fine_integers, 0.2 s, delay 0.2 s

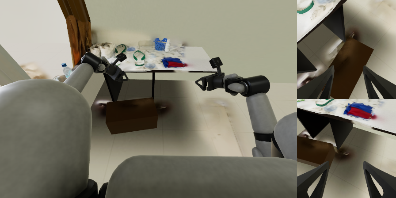R 566 -220 105, 77 36 -53, 42 -91 0, 65. L 640 221 74, 44 -50 -75, -75 -66 -1, 54. Base. Camera 64 61 482, 69 1 -72, 2 -100 0
56600,-22022,10549,-25182,-5595,-13949,6464,63988,22099,7448,24508,-11195,9415,5368,0,0,0

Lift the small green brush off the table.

56621,-22006,10528,-25199,-5600,-13955,6516,63989,22100,7450,24509,-11196,9423,5484,2010,-17,170
